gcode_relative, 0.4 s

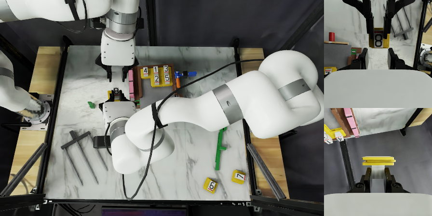R -33 94 310, 83 27 -49, -15 95 27, 20. L 21 92 342, -39 20 -90, -15 95 27, 36. Camera -317 -66 991, 33 1 -94, 1 -100 0

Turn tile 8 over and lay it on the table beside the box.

T1 G91 G1 X0.6 Y0.0 Z2.2 A-0.2 B1.6 C0.5 S0.0
T2 G91 G1 X-3.8 Y2.3 Z-7.9 A0.1 B0.1 C0.0 S36.3
